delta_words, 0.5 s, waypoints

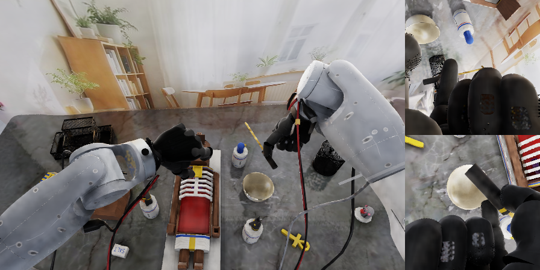R 175 531 393, -77 57 -27, -51 -82 -28, 12, tips -6 -141 211, 2 -151 192, -6 -114 116, 1 -118 100, 4 -112 83. L -16 497 333, 37 93 -5, 57 -18 80, 33, tips -18 146 197, -8 180 189, -14 134 98, -5 130 90, 3 129 80. Camera 714, 0 75 66, 100 0 0

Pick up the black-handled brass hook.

R left 87 down 1 near 47 tipnear 14 cw 9 tipleft 30 close 12t500500500m500500500 L left 24 up 17 near 69 tipaway 26 cw 20 tipleft 5 open 1m500500500l500500500
